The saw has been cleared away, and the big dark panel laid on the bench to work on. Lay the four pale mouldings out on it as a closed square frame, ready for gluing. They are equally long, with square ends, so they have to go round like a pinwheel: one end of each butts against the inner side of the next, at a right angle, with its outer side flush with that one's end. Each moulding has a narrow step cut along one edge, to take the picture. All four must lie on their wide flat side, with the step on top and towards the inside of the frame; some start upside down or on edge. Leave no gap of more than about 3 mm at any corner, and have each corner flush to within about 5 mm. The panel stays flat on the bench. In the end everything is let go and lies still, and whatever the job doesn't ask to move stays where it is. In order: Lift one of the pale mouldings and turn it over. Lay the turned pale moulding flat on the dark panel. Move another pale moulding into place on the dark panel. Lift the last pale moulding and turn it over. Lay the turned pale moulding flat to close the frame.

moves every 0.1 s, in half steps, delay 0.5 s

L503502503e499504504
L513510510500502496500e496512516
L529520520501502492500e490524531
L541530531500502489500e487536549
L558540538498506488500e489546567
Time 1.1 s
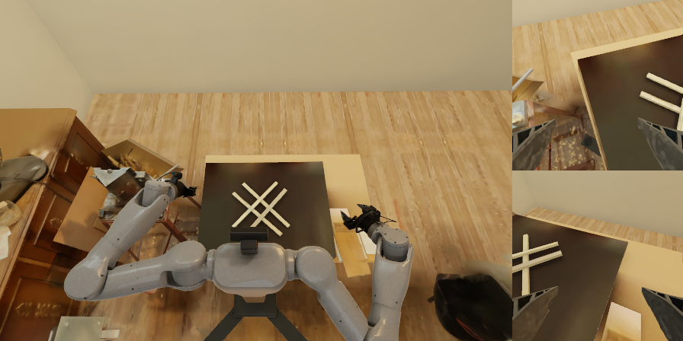C561 R593771349469558576593501537079e584741229 L421772374517582554596498472079e374715270

L576550543497508486500e492554581
L593558541497508486500e498560592
L609562539496510488500e508562604
L625568532493514491500e520562613
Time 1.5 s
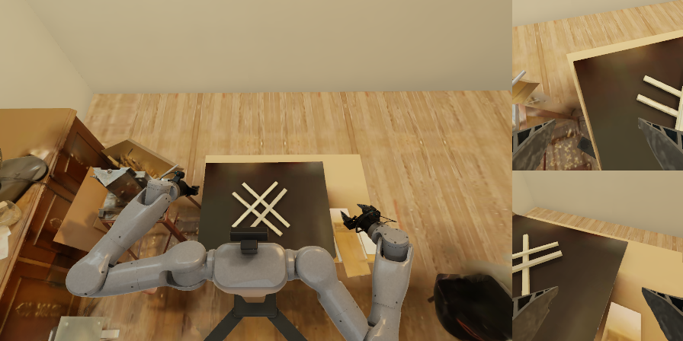C561 R593771349469558576593501537079e584741229 L425775377520581555596495472079e374718274

L636574521492516493500e535562619
L646574510493516497500e547556620
L652572497493518502500e563550619
L654568485494522504500e573542615
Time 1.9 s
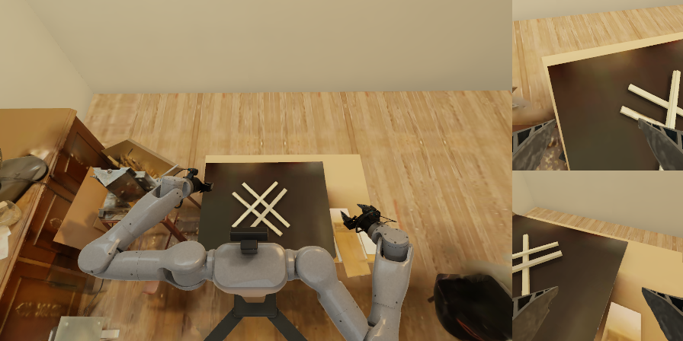C561 R593771349469558576593501537079e584741229 L440785385530580552594486468079e373729291

L647564476497522507500e583536606
L635560467500522511500e589528595
L626554459501522513500e594520584
L609546457505520515500e592512573
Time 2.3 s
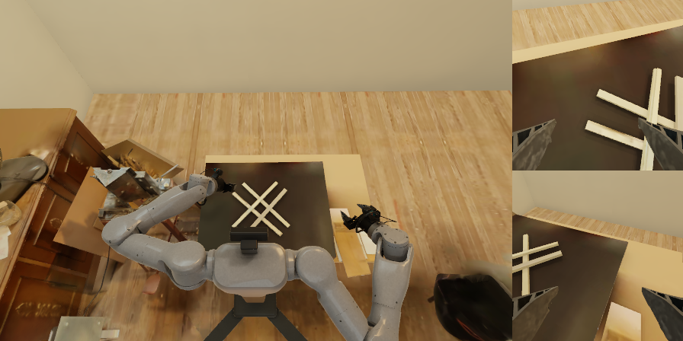C561 R593771349469558576593501537079e584741229 L466799389537581545590482460079e380740313

L595540460506518513500e587508558
L577534464506516513500e579504546
L559524471506514511500e566502535
L543516478508510507500e549500523
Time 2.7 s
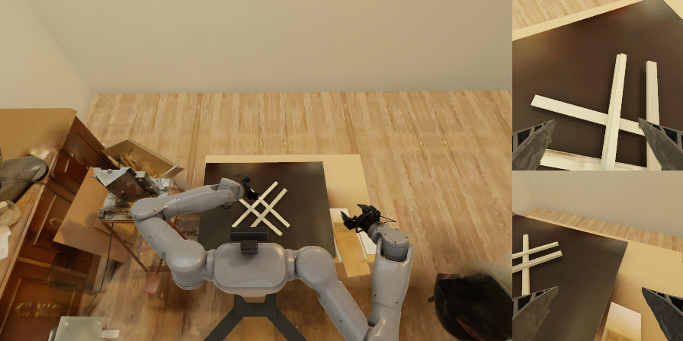C561 R593771349469558576593501537079e584741229 L494812384538584539584486448079e396747333

L524510488505506504500e529500514
L511506494e513500505
L502500501
hold
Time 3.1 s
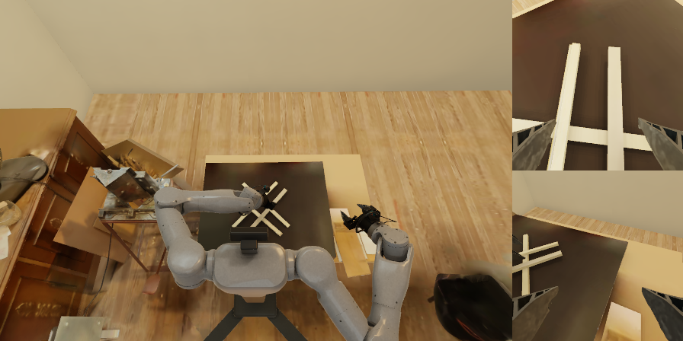C561 R593771349469558576593501537079e584741229 L511820377534586538579496438079e412749344

hold
hold
L499506502500500500460
L499510502500500500460
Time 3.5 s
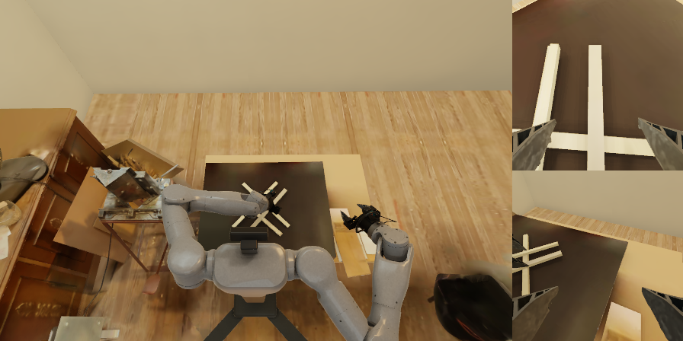C561 R593771349469558576593501537079e584741229 L516821374534586539576499435079e417749347

L497512501499500502467
L498514499500500500486
L501514498500500500495
L501514498
L502518501
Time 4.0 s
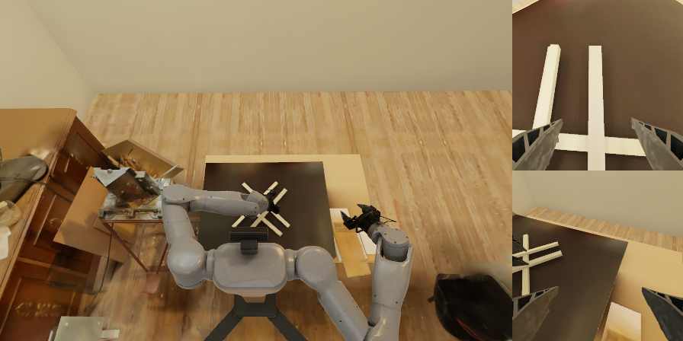C561 R593771349469558576593501537079e584741229 L516822375534586539576499435057e417749347

L503524499
L501522498500500500495
L501514498500500500495
L501506498500500500468
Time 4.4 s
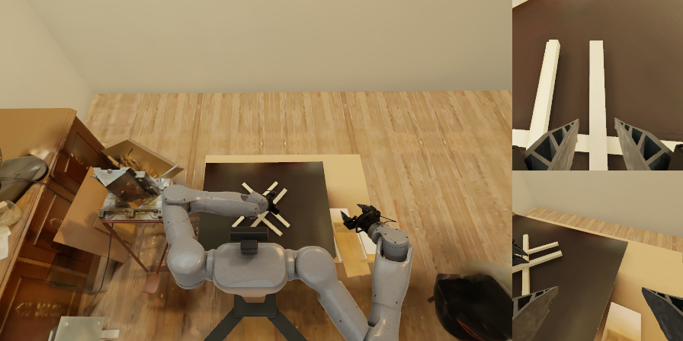C561 R593771349469558576593501537079e584741229 L515824375533586539576500435034e418750347

L501504498500500500470
L503502499500500500483
L503502499500500500484
L501502498498500499484
